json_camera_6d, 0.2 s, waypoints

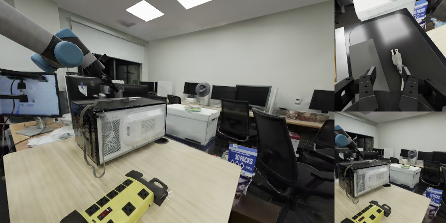R -284 -123 677, 49 66 56, 50 32 -81, 47. Camera 376, 6 -97 -22
{"arm": {"position": [-0.284, -0.123, 0.677], "rotation": [0.713, -0.680, 0.172, 0.497, 0.316, -0.808], "gripper": 0.047}}

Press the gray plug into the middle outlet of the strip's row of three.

{"arm": {"position": [-0.262, -0.112, 0.665], "rotation": [0.568, -0.781, 0.260, 0.656, 0.240, -0.716], "gripper": 0.047}}
